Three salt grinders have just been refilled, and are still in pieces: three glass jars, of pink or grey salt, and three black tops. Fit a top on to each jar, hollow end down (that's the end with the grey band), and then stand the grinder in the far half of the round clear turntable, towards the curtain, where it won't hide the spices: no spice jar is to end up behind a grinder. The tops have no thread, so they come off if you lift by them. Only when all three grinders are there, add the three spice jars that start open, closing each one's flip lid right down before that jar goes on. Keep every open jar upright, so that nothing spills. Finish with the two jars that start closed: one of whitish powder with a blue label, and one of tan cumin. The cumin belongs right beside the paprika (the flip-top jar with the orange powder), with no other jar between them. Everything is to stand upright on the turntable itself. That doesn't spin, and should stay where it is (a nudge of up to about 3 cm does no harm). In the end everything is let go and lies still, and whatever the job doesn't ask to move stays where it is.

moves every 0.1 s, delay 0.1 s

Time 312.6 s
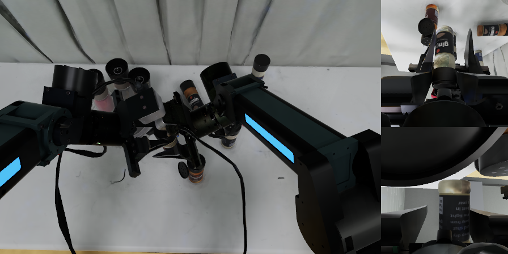C564 R478646308413543476526499403053 L485629307575563520471503596040

R501497502 L483518505498494511490
R501497501 L486514505499495509490
R505495502 L490510504500497507490
R509493503 L494506503501498505490
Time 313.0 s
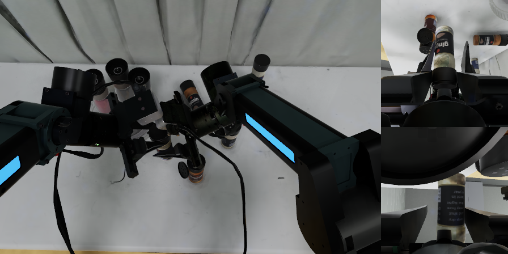C564 R478645309413543477525499403053 L482633307569569522467504594040

R520488504 L496503502501499503490
R527484504 L498501502
R533484499498504499500
R534485493498507498500
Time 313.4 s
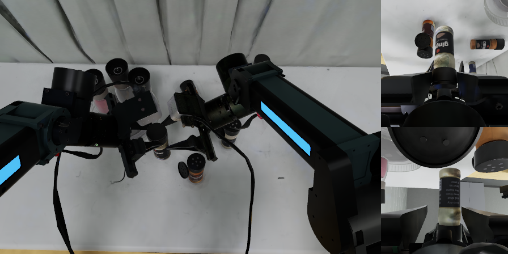C564 R488641311413544479522499403053 L481634308567570522466502594040

R523489495499506498500
R523494495498508496500 L498500503500497500490
R529496490497511494500 L497501505500495500490
R530494491497511494500 L496501506500494500490
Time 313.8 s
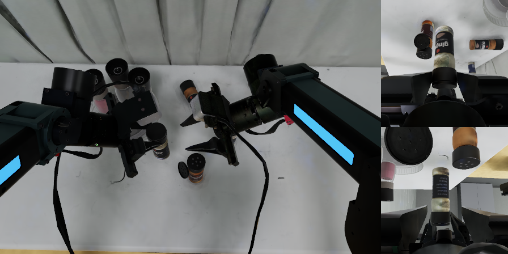C564 R499637307413548488511496401053 L481634308567571524464502593040

R530493493498512495500 L493501509500490499490
R532495490497513494500 L490502513500486499490
R530495492498512494500 L490501514501485499490
R530494493498512494500 L491499515501485499490
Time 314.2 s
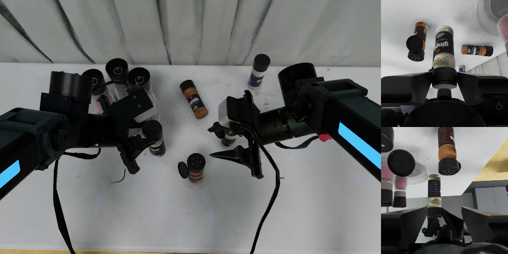C564 R512634304416554501495494400053 L478636312562571532452503587040

R532495490497513494500 L490499516501484499490
R530495491497512495500 L490499515501485499490
R530494491498512494500 L489499516501484499490
R532494490497513494500 L489499516501483499490
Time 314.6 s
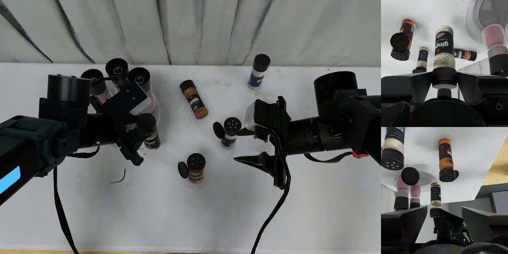C564 R524632301421561512479493403053 L474638316555572543437503577040

R530495491497512494500 L489499515502485499490
R531496490497512495500 L489500515502485499490
R533495488497513494500 L489500517502483499490
R530494489497512495500 L490500516501484499490
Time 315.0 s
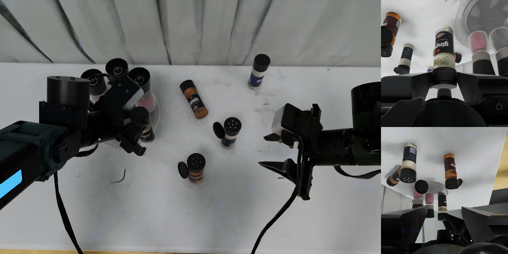C564 R537629297430567524462493408053 L470638322546571553423502564040

R530495489497512495500 L490501515501484499490
R533495488496513494500 L489502515501484499490
R530495489496512494500 L490501515501485500490
R530495489497512495500 L490502515501484500490
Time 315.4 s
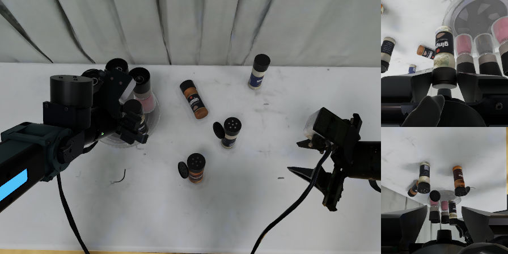C564 R549626294440573533447495415053 L466640326535572560413502548040

R532495487497513494500 L489501517501483499490
R530495488497511495500 L489499517502484499490
R530494489497511495500 L489499517502484499490
R531494489497512494500 L489499517502484499490
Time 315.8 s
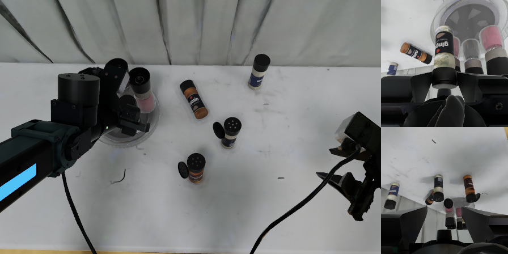C564 R562625289451578539434496425053 L463642331524572565405503531040

R530493490498512494500 L489499515502485499490
R525494491498510496500 L487500517502482500490
R520495492498508497500 L487500519502481500490
R513496495499505498500 L489499514502484500490
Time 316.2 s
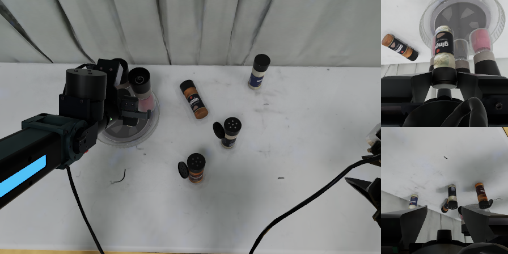C564 R572623286462582543425499434053 L459643336510572568401502512040

R505498497 L490500511502487499490
L490500511501487500490
L491500511501488500490
L492499509502489500490
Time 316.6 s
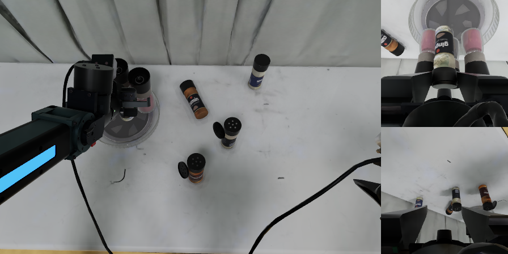C564 R574622285463582544423500436053 L456644340500572569400502498040

L493500507502491500490
L493500507501492500490
L493499508501491500490
L493499507501491501490
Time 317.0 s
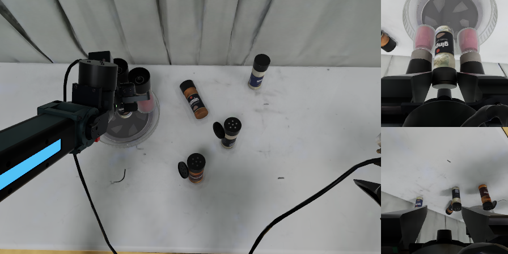C564 R574622285463582544423500436053 L454645342495572569401503489040

L494499505501493501490
L496499503501496501490
L498498502
L498498502
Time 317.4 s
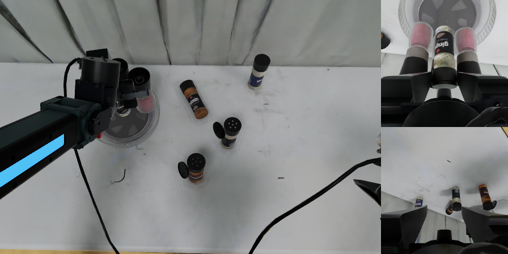C564 R574622285463582544423500436053 L453645343492573568401502485040

L498498502
L498498502
L499498502
L500498502
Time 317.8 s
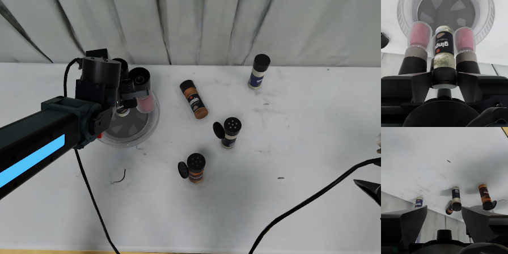C564 R574622285463582544423500436053 L453645343490572568401502484040

L500498501
L499499501
hold
hold
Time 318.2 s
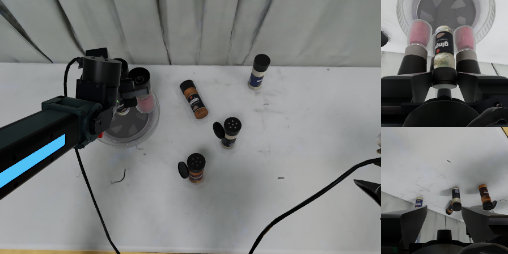C564 R574622285463582544423500436053 L453645343490572569401502484040

hold
L500503500
L500506500
L499509500
L499508499
L500508499
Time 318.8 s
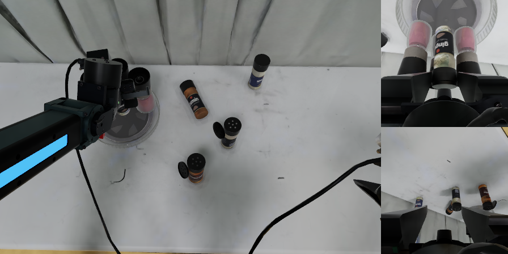C564 R574622285463582544423500436053 L453647343490571569401502484040

L500508499
L500510499
L500510499
L500506499
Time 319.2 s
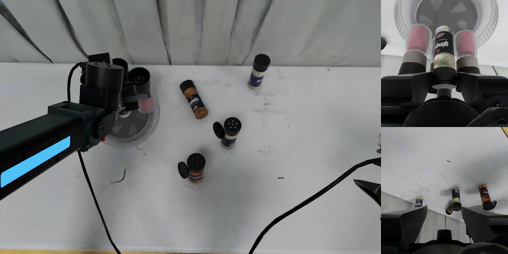C564 R573622285463582544423500436053 L453650343490571569401502484040

L500506499
L500508499
L500510499
L500510499
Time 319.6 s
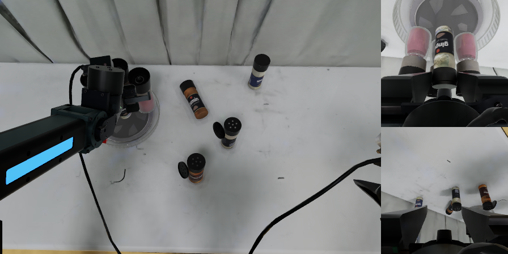C564 R573622285463582544423500436053 L453652343490571569401502484040

L500506499
L500506499
L500507499
L499506499
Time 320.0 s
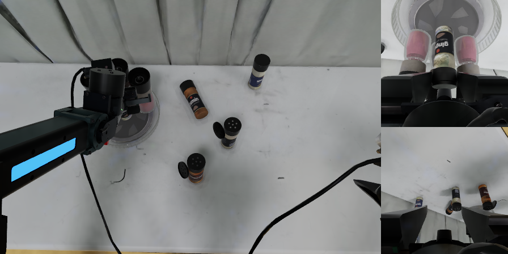C564 R573622285463582544423500436053 L453654344490571570401502484040

L500504499
L500502499500500500514
L500502499500500500512
L499502499500500500508
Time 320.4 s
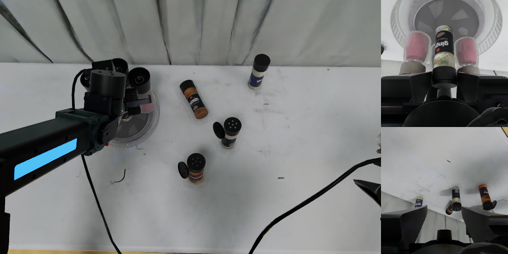C564 R573622285463582544423500436053 L453654344490571570401502484050

L500503497
L500503497
L500502498
hold
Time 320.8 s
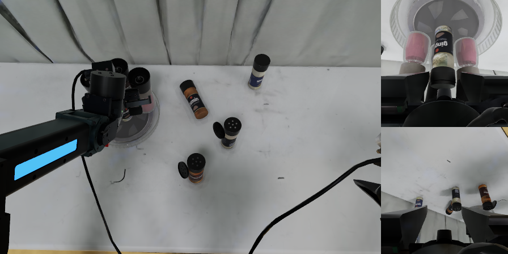C564 R573622285463582544423500436053 L453655343490571570401502484050

hold
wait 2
R495505504501499502514 L501495496
R490510508503497503514 L502491492
R484516516505494506507 L501483486
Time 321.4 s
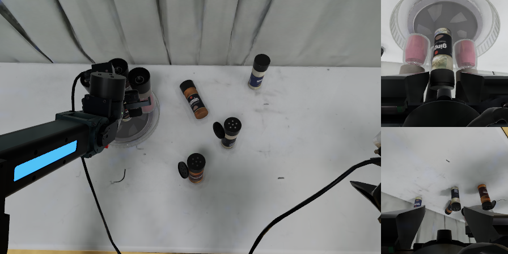C564 R571624286461581544424499435066 L453654342490572569401502483050

R480520521507493508500 L498478481500499500500
R481519520507493508500 L497480481
R481517520507493508500 L491483477498498500500
R481518521508493508500 L486484472497497500500
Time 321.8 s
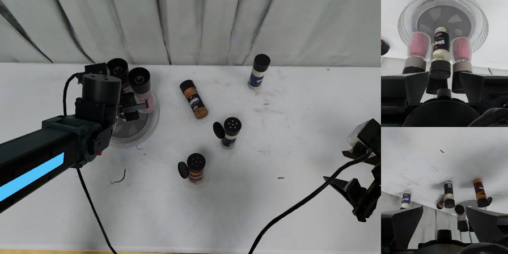C564 R564632293449573544431495428067 L452647334490572569401502483050

R479520521508492508500 L482483469497497500500
R480519522508492508500 L481483469497497499500
R480518522508493509500 L482484469496497499500
R480518521508493509500 L483484469496497499500
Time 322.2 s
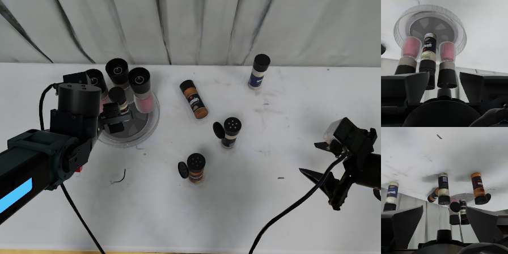C564 R556641300436563544439494421067 L445640323487574565402502478050

R487511514506495505500 L490490479
R487511514506495505500 L489490479498498499500
R483515517506494507500 L486488474497498499500
R479520519507493508500 L482483469497497499500
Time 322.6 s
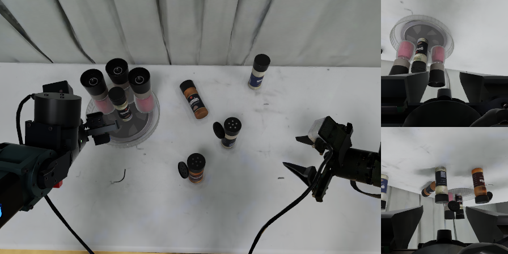C564 R549648305428555542446493416067 L439635314485576563403502475050

R487512513505495506500 L489489479
R487510515506495506500 L490491478497499500500
R484515518507494507500 L487488474497499499500
R479520519507493508500 L483484469497498500500
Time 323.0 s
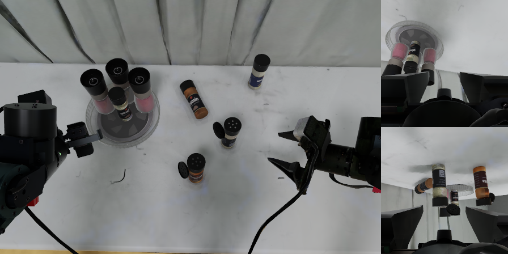C564 R543654311420546539453494412067 L434631305484578560404502471050

R487511513505495505500 L489490479
R488510513505495505500 L490491479496500500500
R487512514506495506500 L489490477497499499500
R485516512505495506500 L489488476497499500500
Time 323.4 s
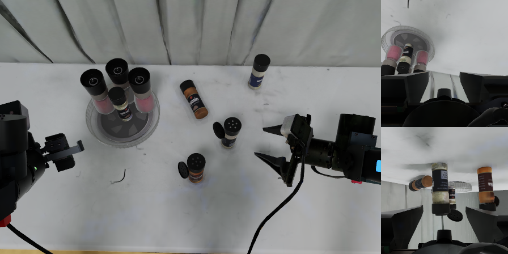C564 R537660316414537536460496409067 L429626296482580557405502468050

R488511510504496505500 L492490480
R491508509504497504500 L493493484498500500500
R495505505502498503500 L496495491
R496505504502498502500 L497496492
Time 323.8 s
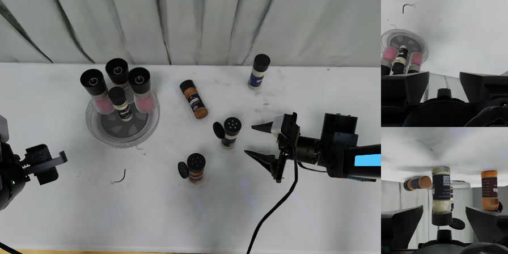C564 R533664319411531534464498407067 L426624291481581555406501467050

R496505504 L497495492499501499500
R496506504501499502500 L497494492
R496506503501499502500 L498494493
R497505503501499502500 L498493494500500500500
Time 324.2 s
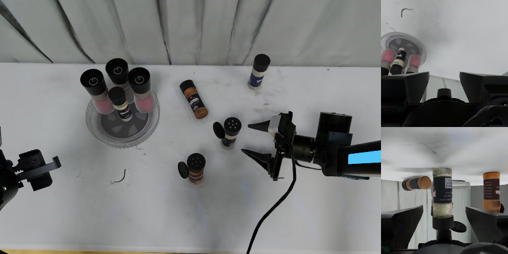C564 R532665321410528533465498406067 L424623288482582554406501467050

R496505503502498502500 L497493494
R496505503 L497494494
R498504502 L499495496
R499502501 L500496498
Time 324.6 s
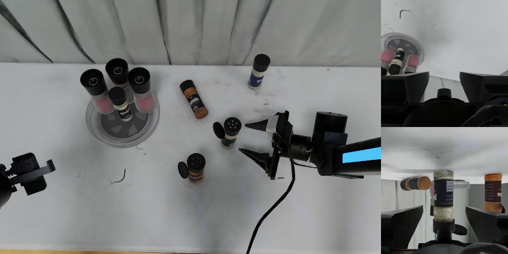C564 R530666322409526531467499406067 L423622286481583553406501466050

L501496499
R500502500 L501497500
R500502500 L501497500
R500502500 L501496500
L501497500
L500498500
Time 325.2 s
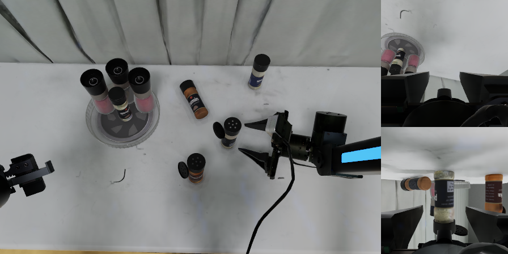C564 R530666322409526532467499406067 L423621286482582554406501466050

hold
hold
R493503502
R487504504
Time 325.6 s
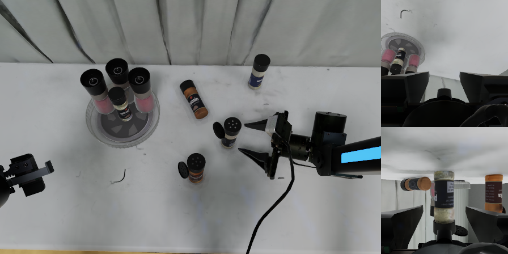C564 R530667322409526531467499405067 L423621286482582554406501467050

R485505505
R492503505
R495503506
R495503506
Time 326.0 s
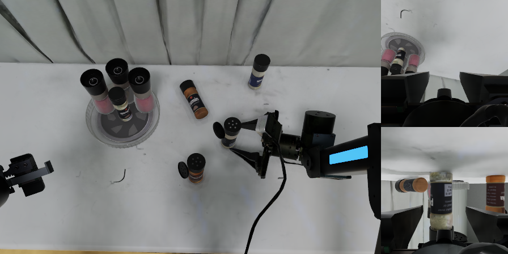C564 R525668323408525531468499405067 L423621286482582554406501466050

R494504505
R494503504
R496503504
R496503505
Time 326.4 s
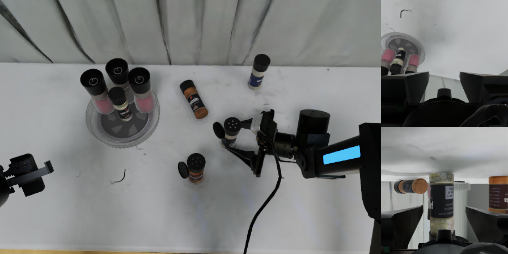C564 R522668324408525530468499405067 L423621286482582554406501466050

R496503505
R497503504500501499460
R500502503500501499460
R502502502500502499467
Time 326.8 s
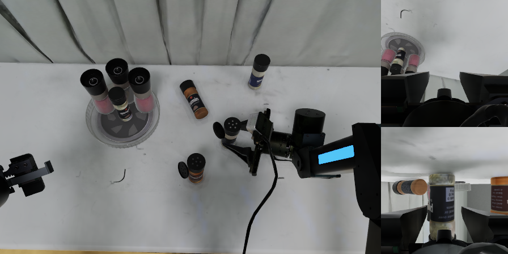C564 R520669325408525530469499405037 L423621286482582554406501466050

R502502502500502499483
R502502502500501499483
R502502502500501499483
R501502501
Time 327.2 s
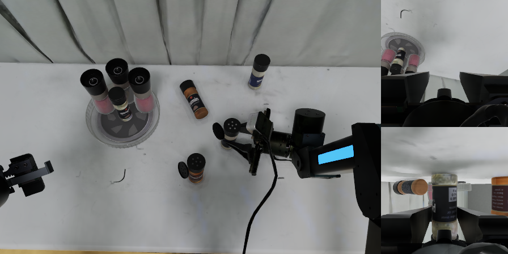C564 R520669325408525531468499405037 L423621286482582554406501466050

R501502501
R501501501
R501501501
R501502501
R501495500 L506501501502502500460
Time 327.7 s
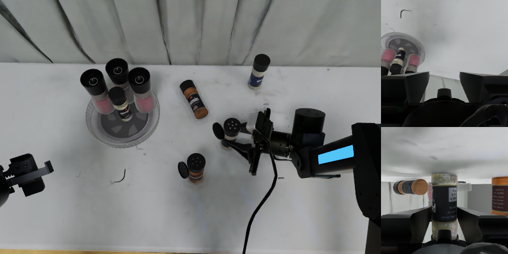C564 R520669325408525531468499405037 L423621286482582554406501466050

R501488500 L511501502505504500460
R497475499500499500490 L520503504510508501463
R491463497501496501490 L527503506514510501482
R491470496502496501490 L519501505511507501500
